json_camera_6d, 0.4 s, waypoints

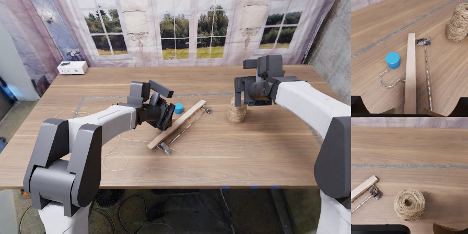R 267 -50 747, -3 -8 100, 100 -5 3, 74. L -40 20 764, 54 -3 84, 76 46 -46, 48. Camera 647, -2 -69 -73
{"right": {"position": [0.267, -0.050, 0.747], "rotation": [-0.044, -0.995, -0.085, 0.999, -0.047, 0.027], "gripper": 0.074}, "left": {"position": [-0.040, 0.020, 0.764], "rotation": [0.379, -0.886, -0.267, 0.755, 0.463, -0.464], "gripper": 0.048}}

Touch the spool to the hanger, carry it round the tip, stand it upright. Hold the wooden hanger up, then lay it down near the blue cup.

{"right": {"position": [0.267, -0.056, 0.740], "rotation": [-0.045, -0.994, -0.100, 0.999, -0.048, 0.026], "gripper": 0.074}, "left": {"position": [-0.041, 0.013, 0.758], "rotation": [0.375, -0.882, -0.284, 0.756, 0.468, -0.458], "gripper": 0.048}}
